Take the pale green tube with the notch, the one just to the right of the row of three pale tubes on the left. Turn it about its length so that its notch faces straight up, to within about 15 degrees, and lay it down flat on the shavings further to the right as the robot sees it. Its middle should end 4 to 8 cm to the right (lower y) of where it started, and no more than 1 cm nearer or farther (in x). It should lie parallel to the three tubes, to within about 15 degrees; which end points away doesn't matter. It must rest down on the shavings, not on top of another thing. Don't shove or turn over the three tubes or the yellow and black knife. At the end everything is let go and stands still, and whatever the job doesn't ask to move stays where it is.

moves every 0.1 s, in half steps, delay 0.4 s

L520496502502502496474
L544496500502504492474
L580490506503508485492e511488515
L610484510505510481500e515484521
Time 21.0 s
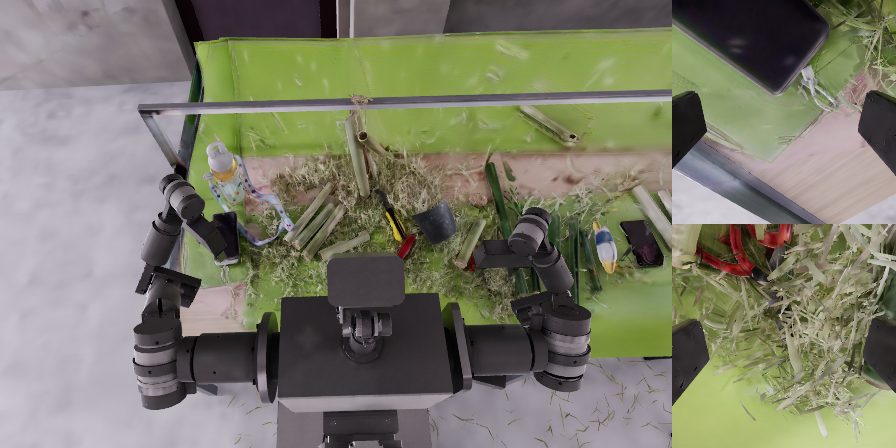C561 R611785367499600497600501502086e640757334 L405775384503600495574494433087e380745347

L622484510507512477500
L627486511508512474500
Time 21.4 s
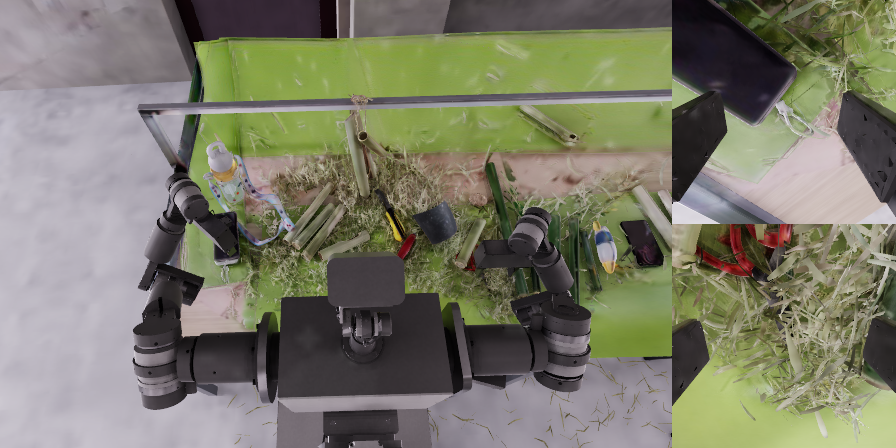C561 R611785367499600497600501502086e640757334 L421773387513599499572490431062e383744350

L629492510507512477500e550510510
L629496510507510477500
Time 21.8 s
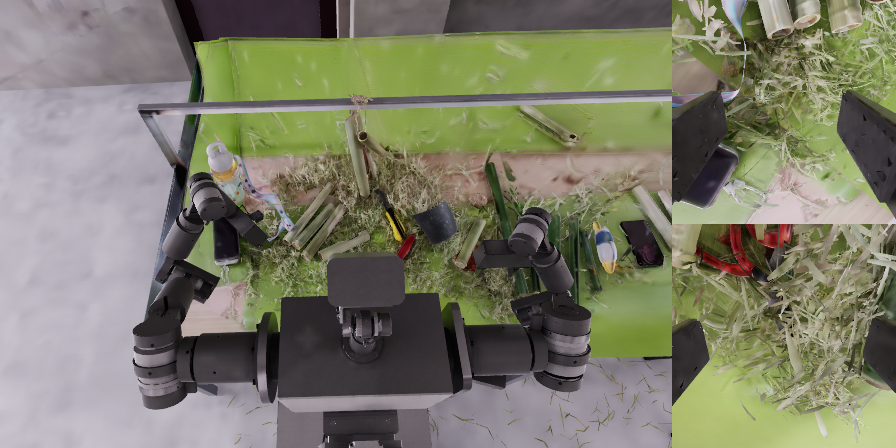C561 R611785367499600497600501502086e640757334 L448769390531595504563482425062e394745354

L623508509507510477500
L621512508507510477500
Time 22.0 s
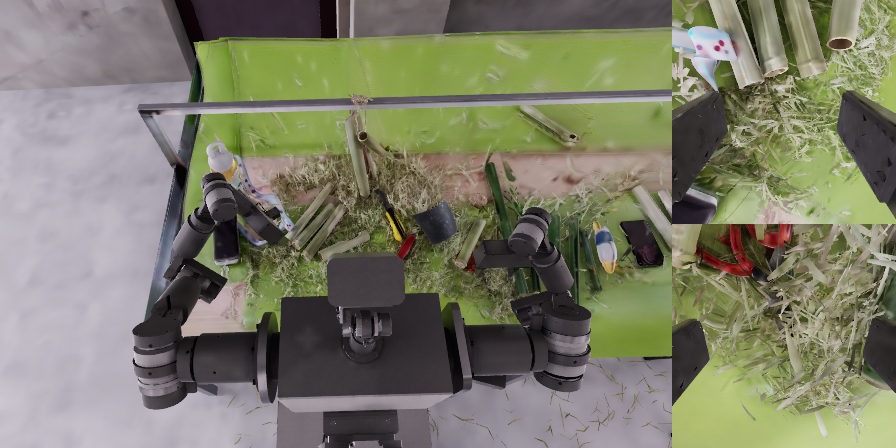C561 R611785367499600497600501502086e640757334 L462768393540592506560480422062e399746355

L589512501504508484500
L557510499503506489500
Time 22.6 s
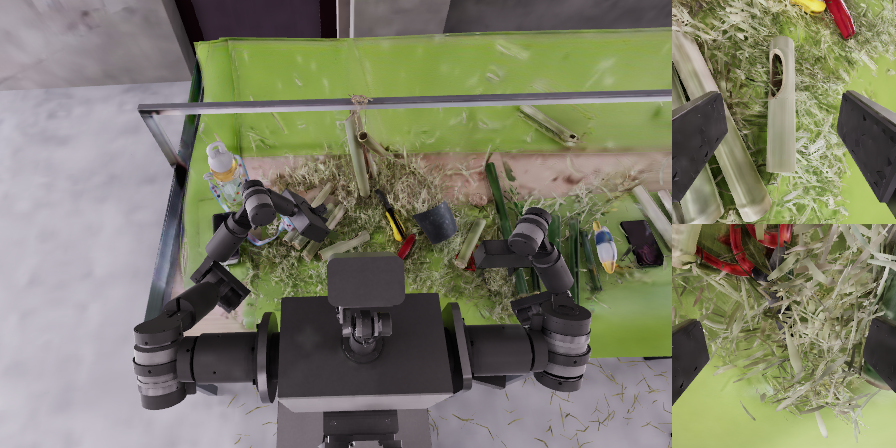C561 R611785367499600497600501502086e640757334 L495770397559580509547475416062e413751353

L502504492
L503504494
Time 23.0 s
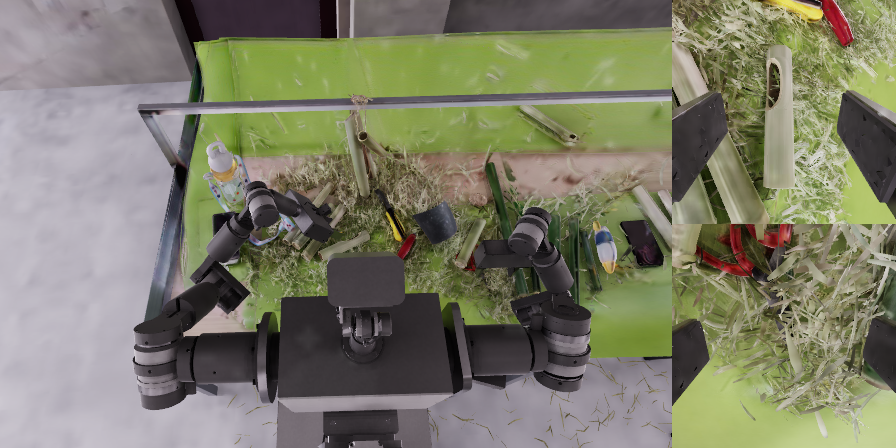C561 R611785367499600497600501502086e640757334 L496771397560580509547475416062e412751353

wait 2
L510510506500500500483
L520522511502500499483
L524536509503498494495
L524548505504496491500
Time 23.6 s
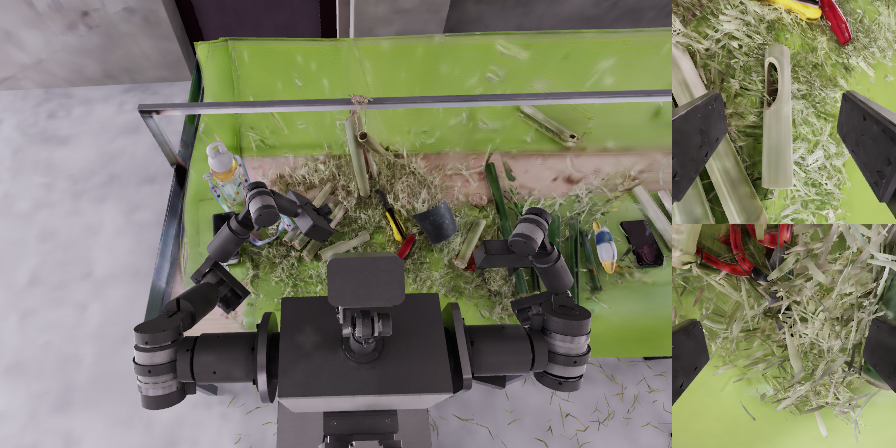C561 R611785367499600497600501502086e640757334 L496771397560580509547475415062e413751353

L518556499503496494500e480534470
L510558494503496494500e475532468
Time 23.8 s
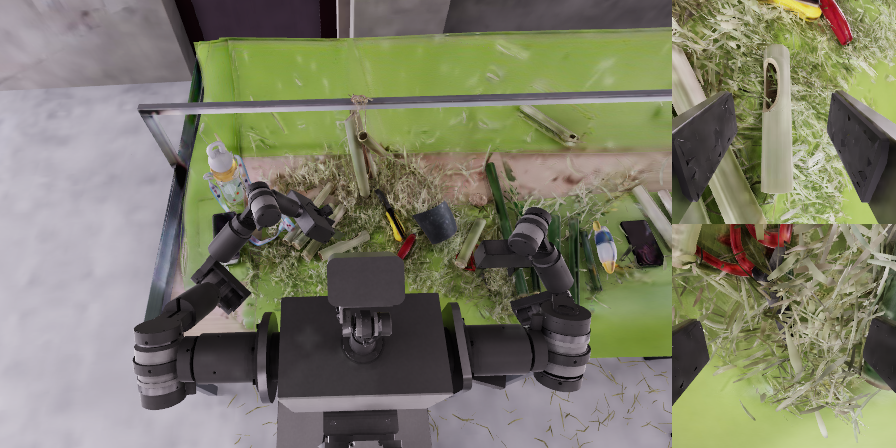C561 R611785367499600497600501502086e640757334 L498773398560580509546475415047e413752352

L506552490
L505546488
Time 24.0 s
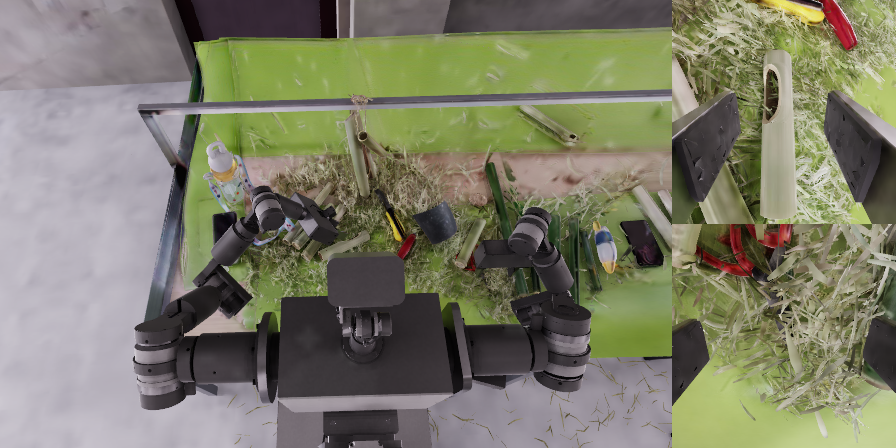C561 R611785367499600497600501502086e640757334 L501778398563577511546474415047e413755350

L504538491
L500530493
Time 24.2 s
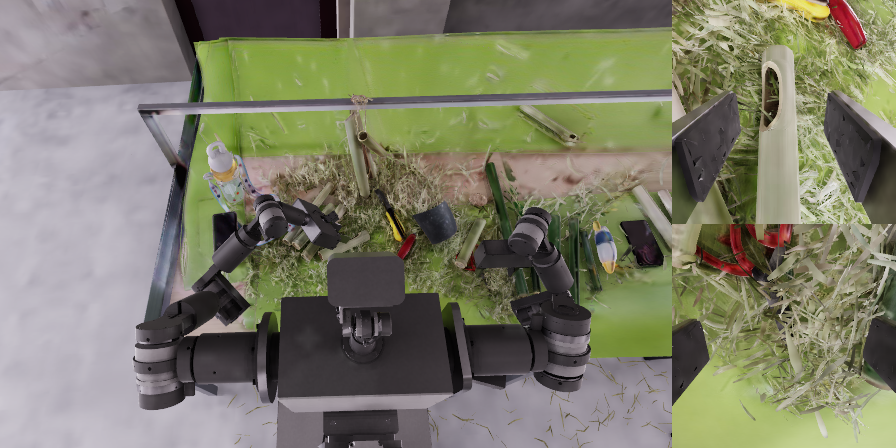C561 R611785367499600497600501502086e640757334 L503784398564575513547474416046e411758347

L499520494
L500514496
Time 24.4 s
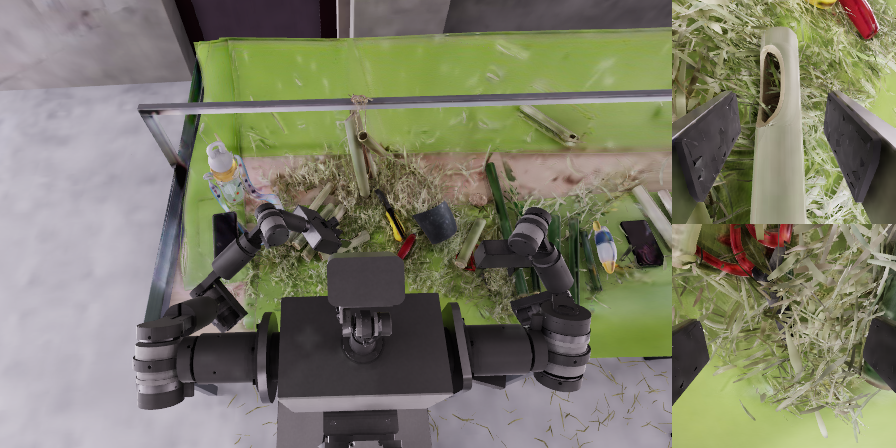C561 R611785367499600497600501502086e640757334 L503789397565575514547475415046e410761344

L502506499
hold
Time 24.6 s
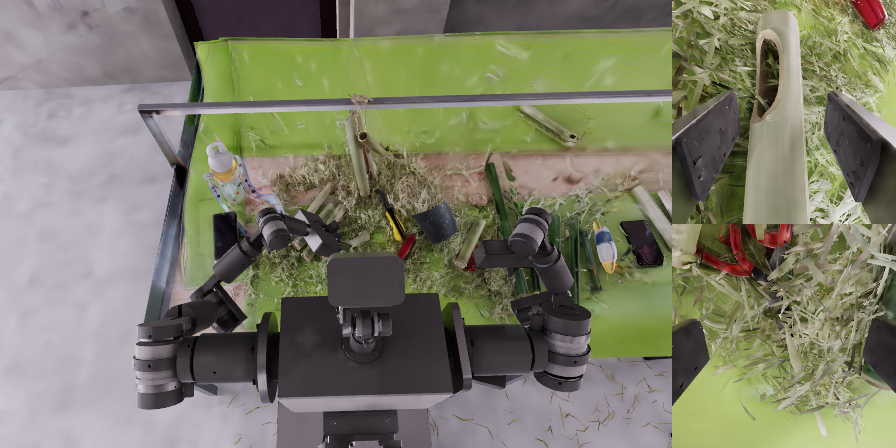C561 R611785367499600497600501502086e640757334 L503792396565575513547474416046e410762342

hold
hold
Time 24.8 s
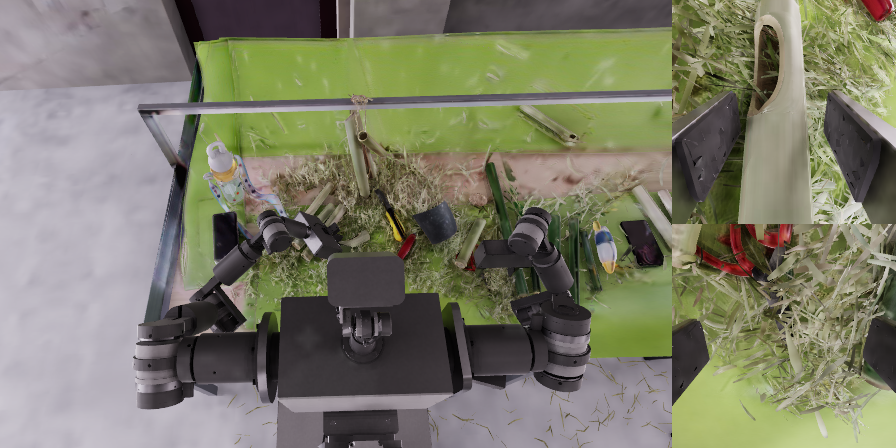C561 R611785367499600497600501502086e640757334 L503794395565575513547474416046e410763341

L500500500500500500482
L500500500500500500482
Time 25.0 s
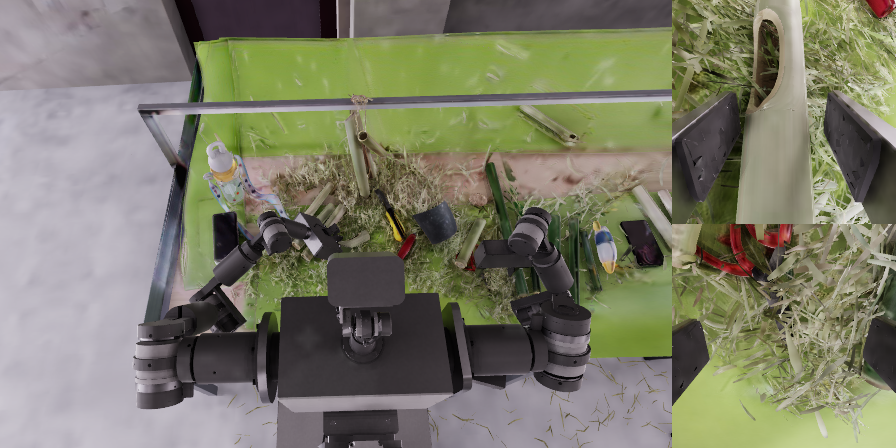C561 R611785367499600497600501502086e640757334 L503794395565575513547474416046e410763341

L502494499505500501494
L503488498509498504495
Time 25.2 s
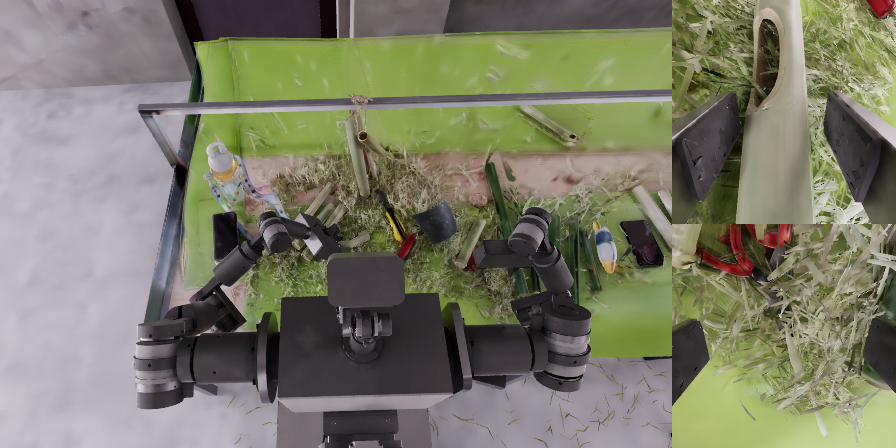C561 R611785367499600497600501502086e640757334 L503794395565575513547474416046e410763341

L513488495517492506495
L523488491524488509505
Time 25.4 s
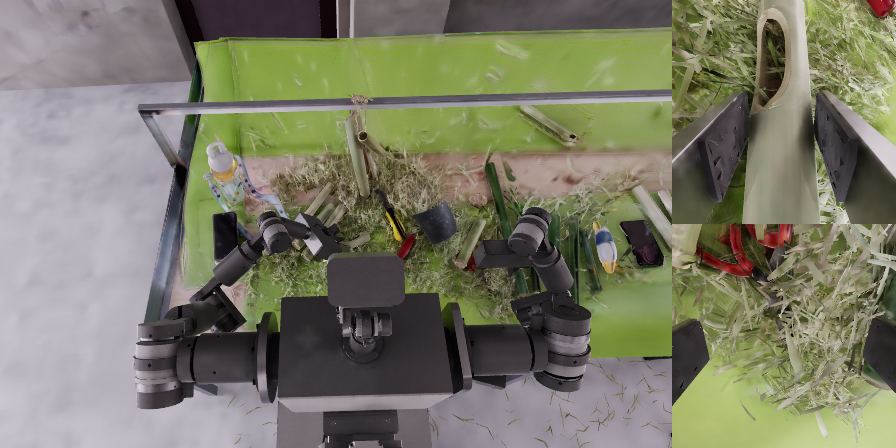C561 R611785367499600497600501502086e640757334 L503794395565575513547474416034e410763341

L528494488528484512500
L530500487529480511500
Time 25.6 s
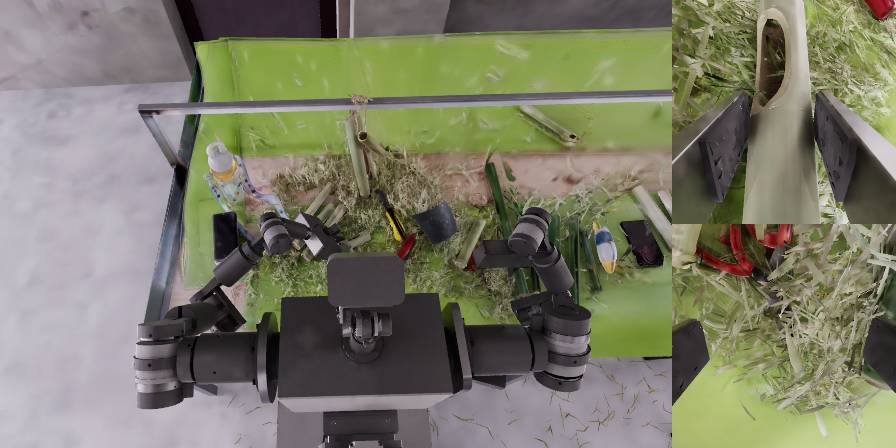C561 R611785367499600497600501502086e640757334 L504793395563576517548478415034e410764340

L528506488528480512500e561532439
L527510491526480513500e569530432
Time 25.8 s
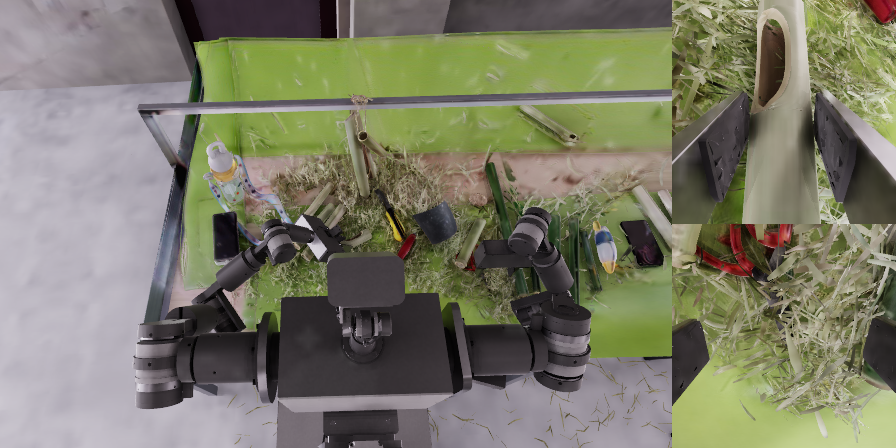C561 R611785367499600497600501502086e640757334 L506792394560576526553488416034e413766338

L522516490521484513500
L512518493520490514500
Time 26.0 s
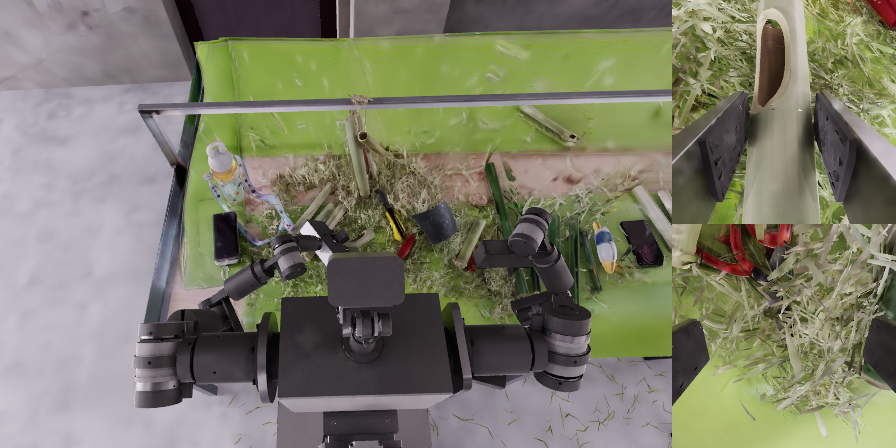C561 R611785367499600497600501502086e640757334 L509792393554574539560499420034e418769334

L507514496513494511500
L502512496507498505500
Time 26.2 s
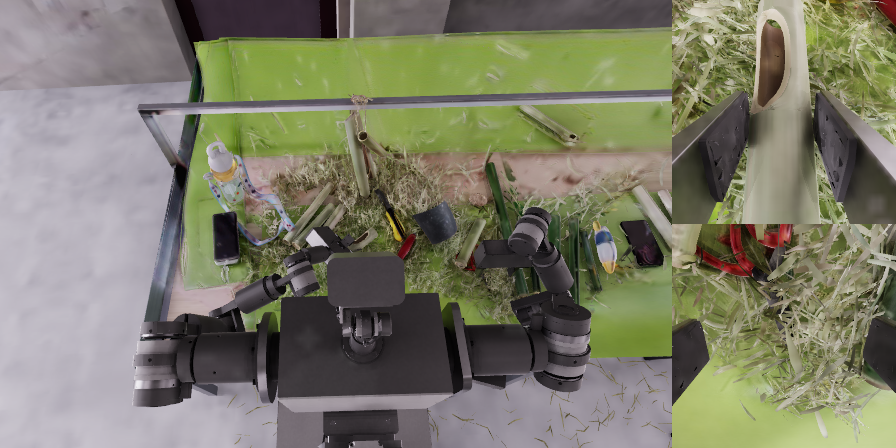C561 R611785367499600497600501502086e640757334 L512793392547572551565510425034e424772327

L502506499
hold
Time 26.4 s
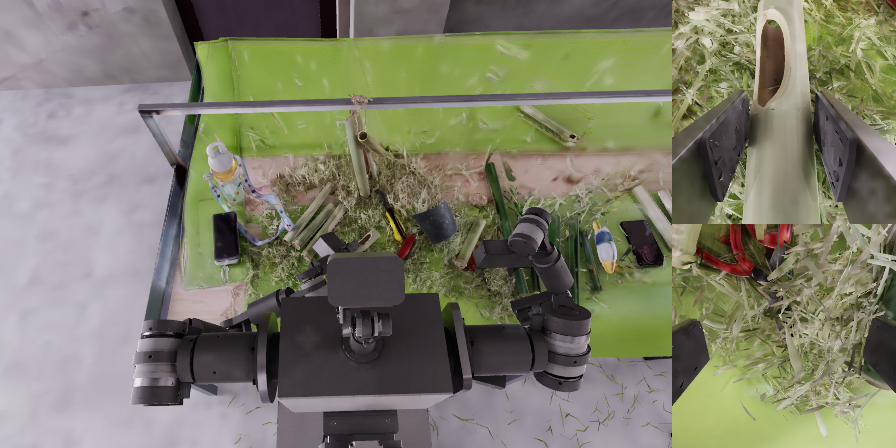C561 R611785367499600497600501502086e640757334 L513795392541571558567520429034e430774320

hold
hold
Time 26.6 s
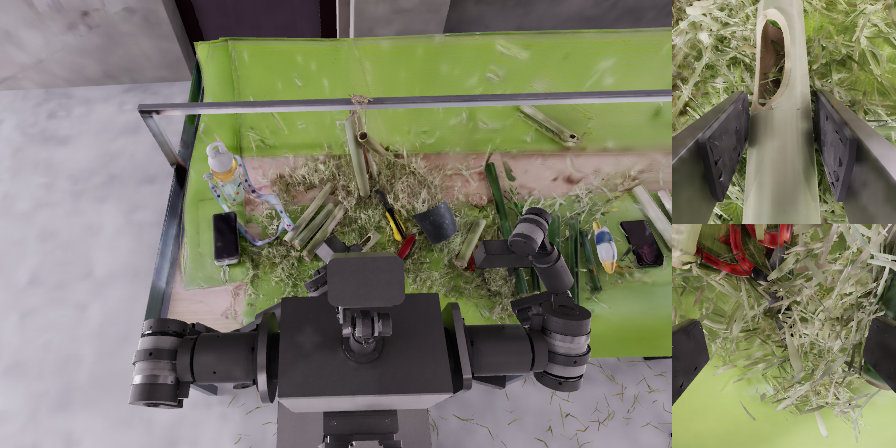C561 R611785367499600497600501502086e640757334 L514796391539569561567523430034e433775315

L499500498500500500514
L499500498500500500511
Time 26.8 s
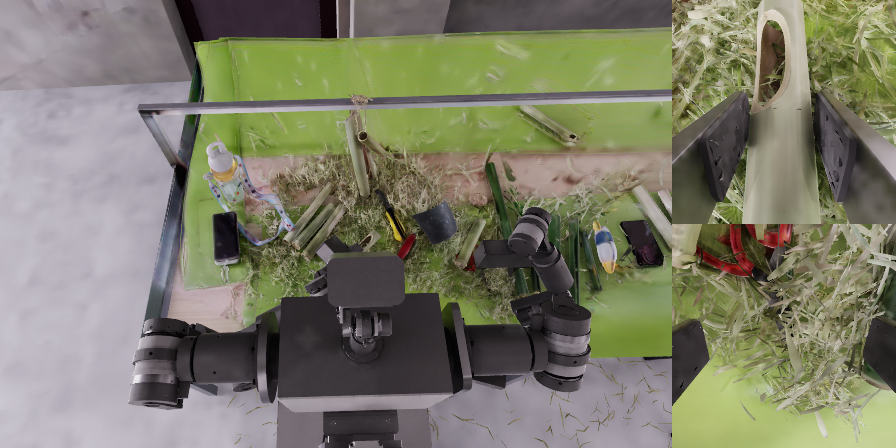C561 R611785367499600497600501502086e640757334 L514796391539569561567524430034e433775315

L500500500493500492500
L501498502487500482500
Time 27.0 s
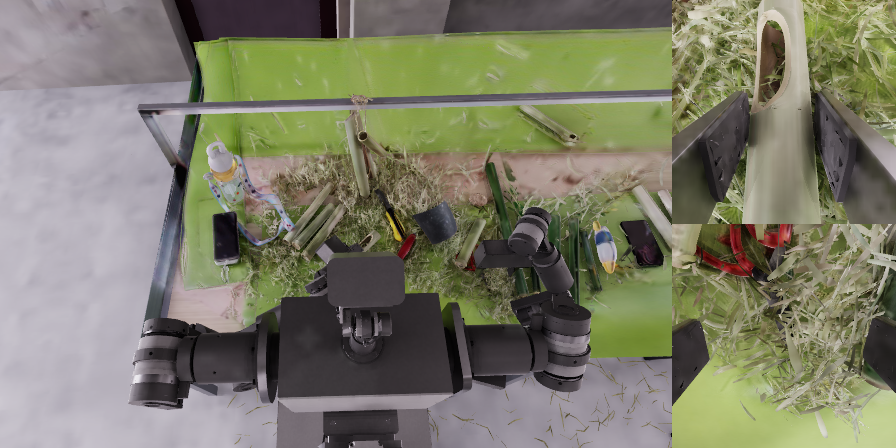C561 R611785367499600497600501502086e640757334 L514796391539569561567524430034e433775314

L499496503481500472500
L498496501478498466500
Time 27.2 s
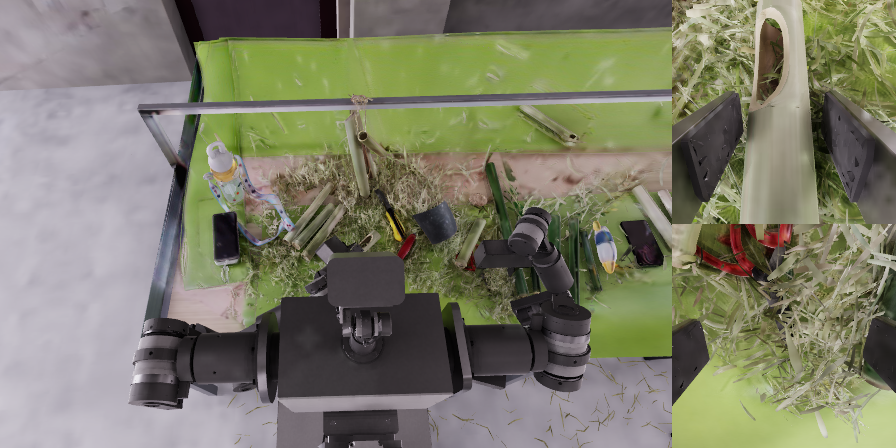C561 R611785367499600497600501502086e640757334 L514796391539569561567524430046e433775314

L500496500478498466500
L501498502475498466500
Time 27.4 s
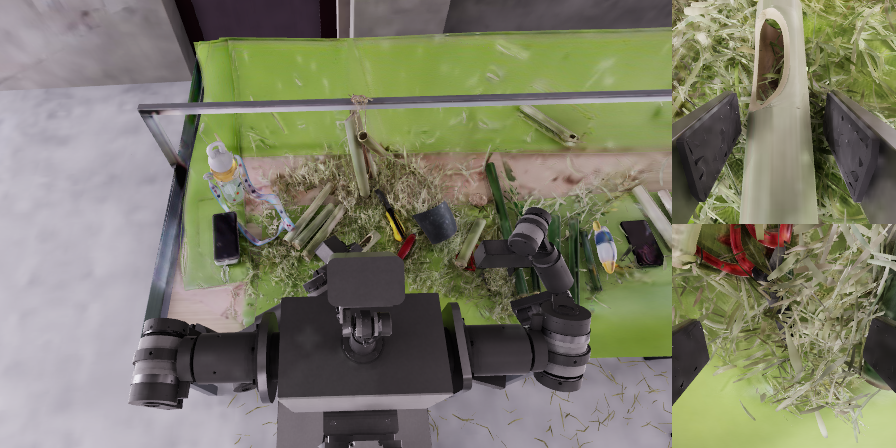C561 R611785367499600497600501502086e640757334 L514796391543569558569516429046e432775314

L499498503481498472500
L498498501488498479500e460502514
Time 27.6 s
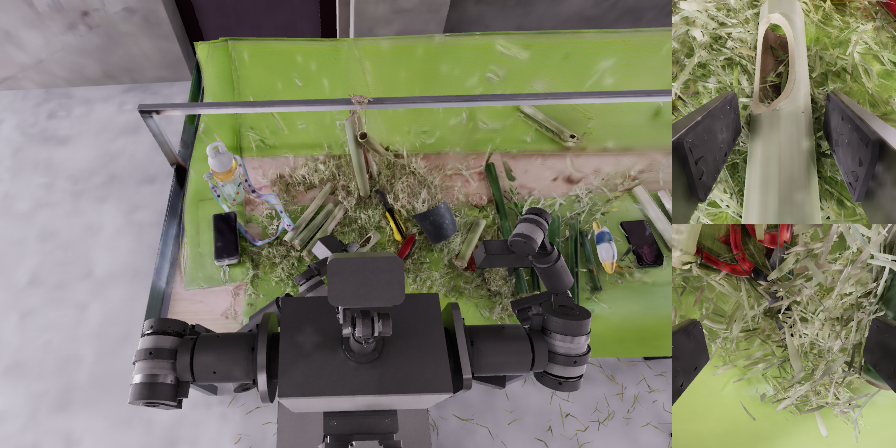C561 R611785367499600497600501502086e640757334 L514795391552568552570501429046e430776313

L500500500492500491500e469500518
hold
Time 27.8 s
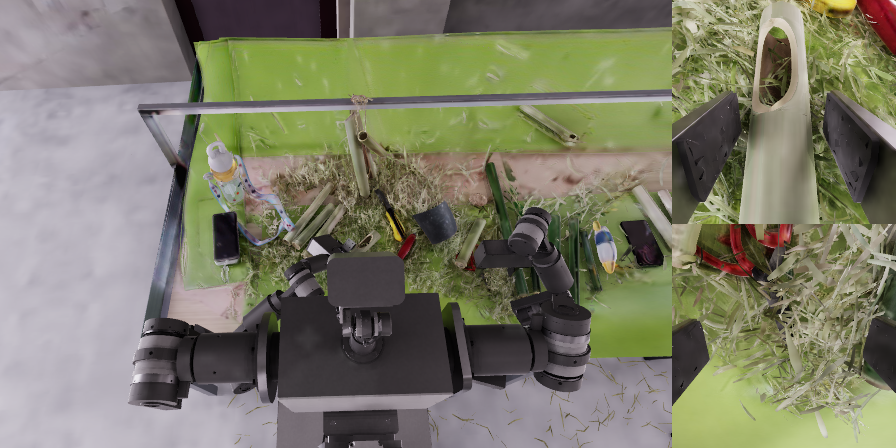C561 R611785367499600497600501502086e640757334 L514795392560565546570485430046e427777312

hold
hold
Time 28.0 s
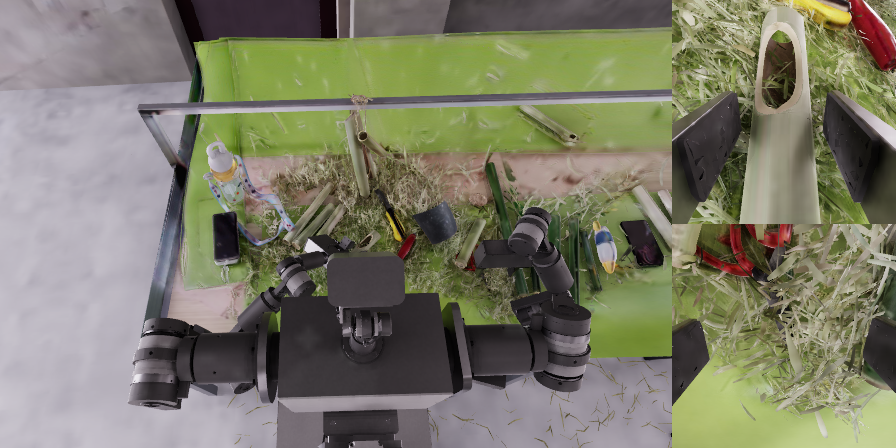C561 R611785367499600497600501502086e640757334 L514795391565562543569475432046e424777313

hold
L499500498500500500483
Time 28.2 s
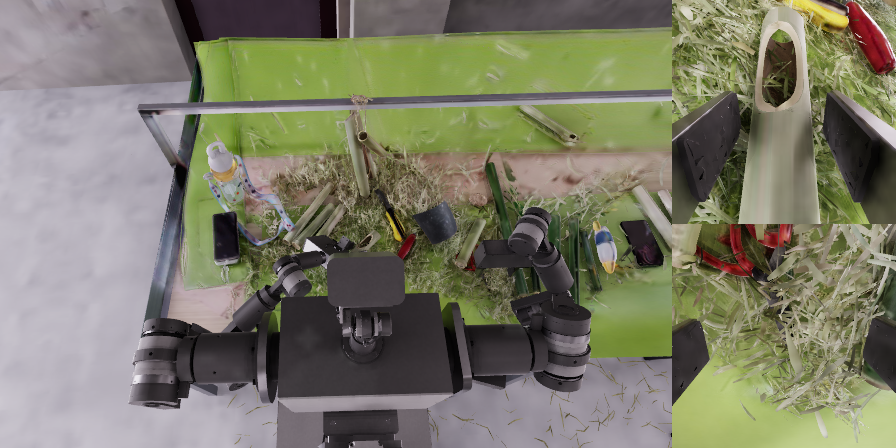C561 R611785367499600497600501502086e640757334 L514795392566562542568475431046e422777314

L500498500500500500483
L502496499506498506495
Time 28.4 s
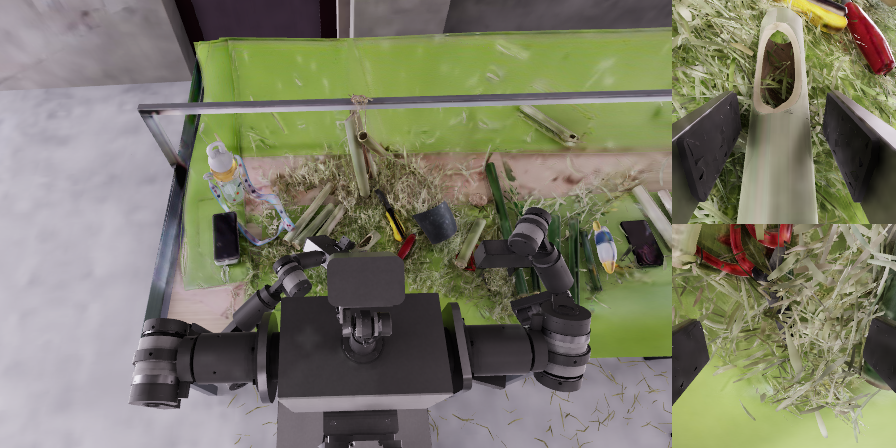C561 R611785367499600497600501502086e640757334 L514795392566562542568475431046e422777314

L503494498511496510495e501500502
L509496495518490519495e522500490
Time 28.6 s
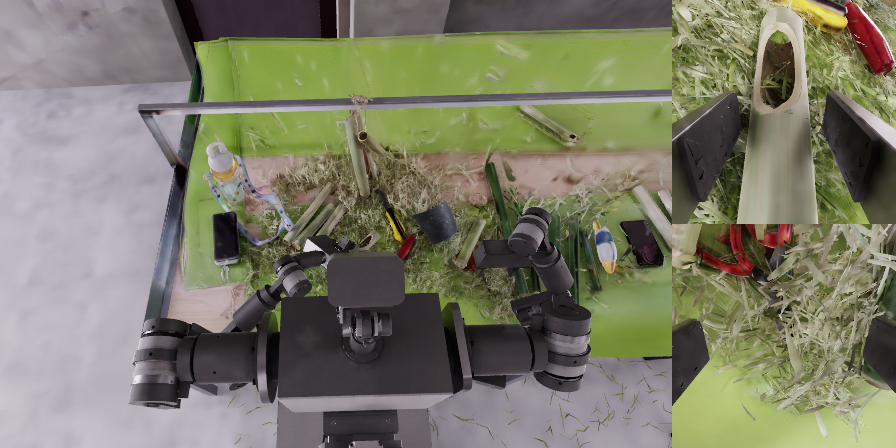C561 R611785367499600497600501502086e640757334 L514795392566562542568475431034e422777314

L515498494525484527505
L517500493524486525500
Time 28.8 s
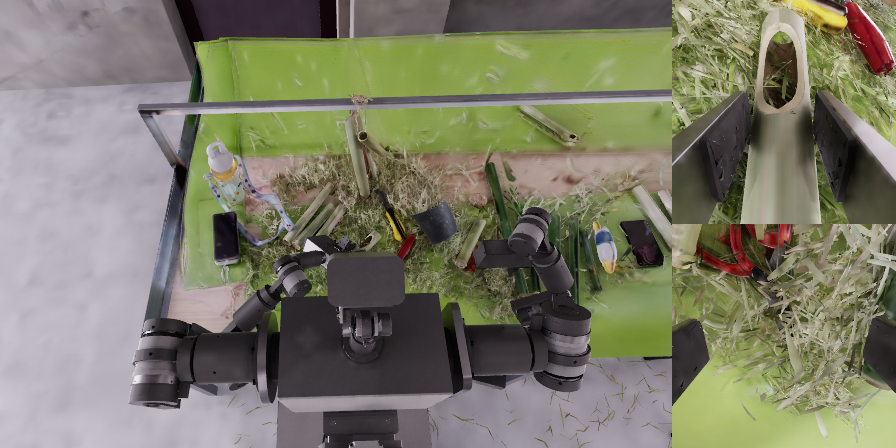C561 R611785367499600497600501502086e640757334 L514795392564563544569478431034e423777314

L511502496524488525500
L507504496516492519500
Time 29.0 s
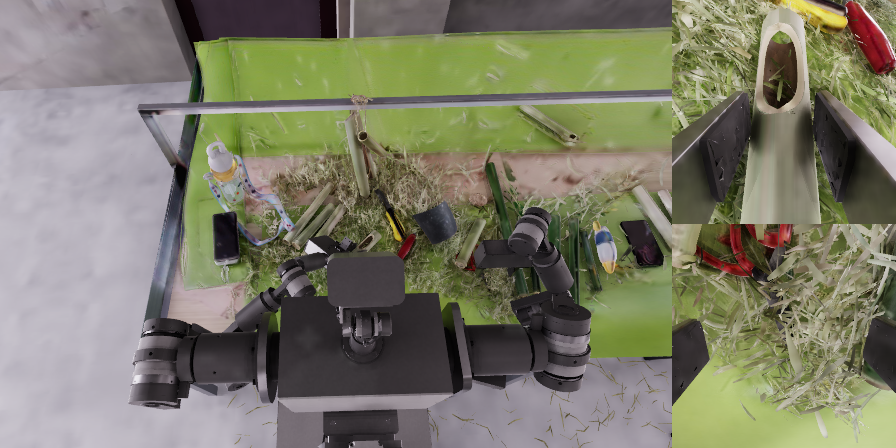C561 R611785367499600497600501502086e640757334 L515794392558564551573487433034e426777313

L503504498509498511500
hold
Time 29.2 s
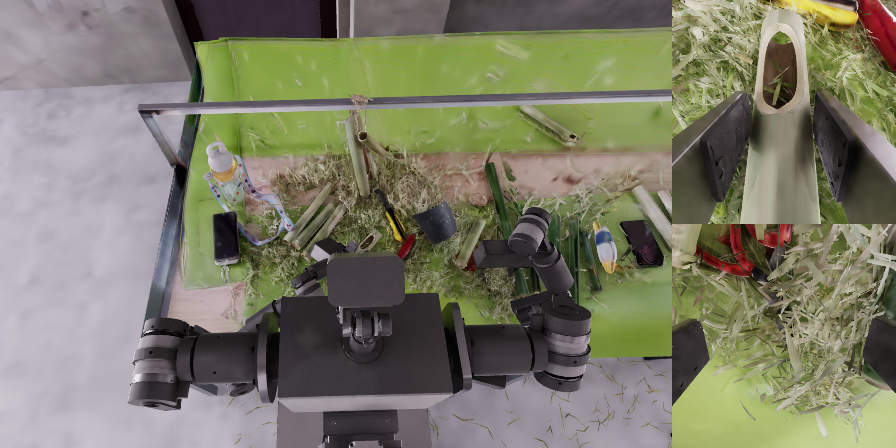C561 R611785367499600497600501502086e640757334 L517794391549564560577501436034e431777311

hold
hold
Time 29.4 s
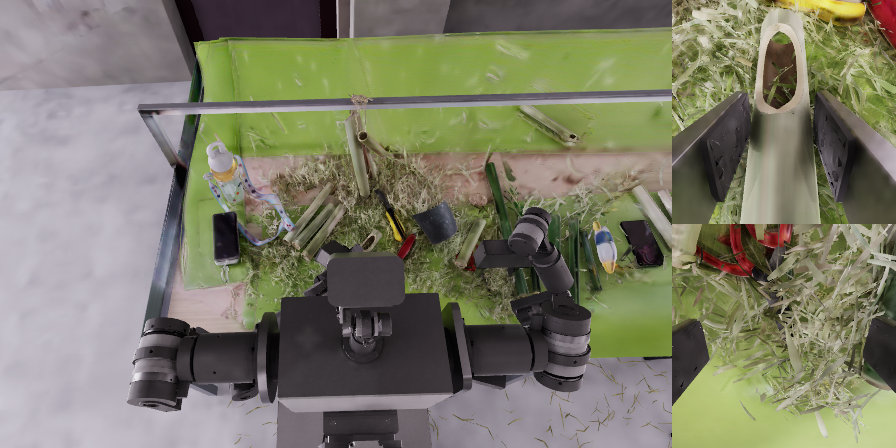C561 R611785367499600497600501502086e640757334 L518795390542563565579511439034e434776308

hold
L500500500500500500519
